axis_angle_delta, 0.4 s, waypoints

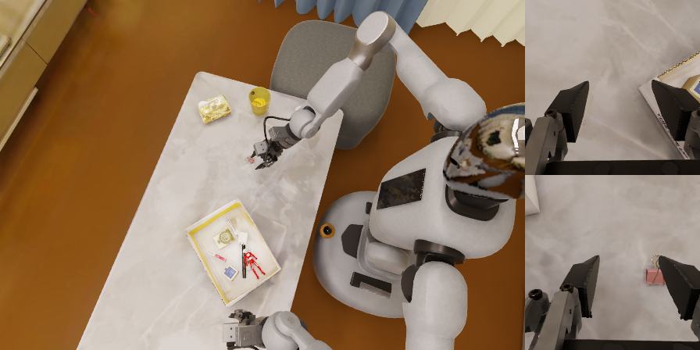R 518 -123 90, 50 34 -80, 57 -82 1, 53. L 410 462 223, 47 18 -87, 34 -94 -1, 58. Camera 361 324 1360, 8 -30 -95, -96 -29 1

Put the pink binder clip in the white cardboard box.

right position: 0.5 -5.1 -4.6; rotation: -0.19 0.62 -0.77 3.3; gripper: 5.2
left position: 0.0 0.0 0.0; gripper: 5.8
